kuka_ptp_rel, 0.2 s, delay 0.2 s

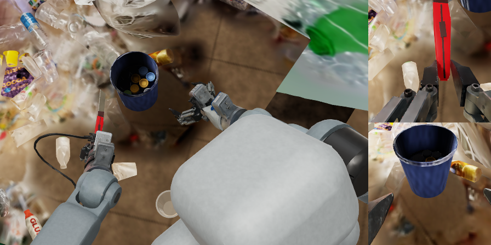R joints -92 65 20 114 20 -24 8, 413 -200 235, 80 15 -58, 20 -98 3, 101. L joints 24 -46 55 -103 -52 36 -31, 469 71 196, 60 -24 -76, -68 -66 -32, 16. Camera 23 107 1484, 24 -20 -95, -64 -77 0

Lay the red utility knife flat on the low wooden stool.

R: PTP_REL {A1 0.26, A2 -3.20, A3 -4.99, A4 -2.16, A5 -8.46, A6 8.00, A7 -1.40}
R: GRIP(83.7)
L: PTP_REL {A1 -6.07, A2 3.77, A3 6.68, A4 -2.33, A5 10.10, A6 -3.76, A7 6.67}
L: GRIP(0.9)
